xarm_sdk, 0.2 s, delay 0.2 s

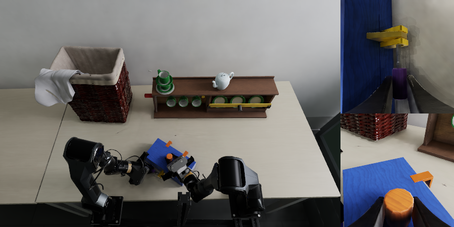R 195 18 91, 81 48 -34, 52 -86 0, 29. L 167 117 27, 13 -68 -73, -65 50 -58, 15. Camera -158 4 998, 55 0 -83, -3 -100 -3
right.set_servo_cartesian([195.5, 18.2, 91.3, 179.3, -70.0, 31.7])
right.set_gripper_position(244)
left.set_servo_cartesian([167.5, 116.7, 27.2, -141.4, -21.9, -144.1])
left.set_gripper_position(129)

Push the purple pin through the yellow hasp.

right.set_servo_cartesian([195.3, 18.5, 91.8, 180.5, -70.3, 30.7])
right.set_gripper_position(154)
left.set_servo_cartesian([161.2, 108.6, 27.3, -141.5, -22.4, -144.3])
left.set_gripper_position(0)
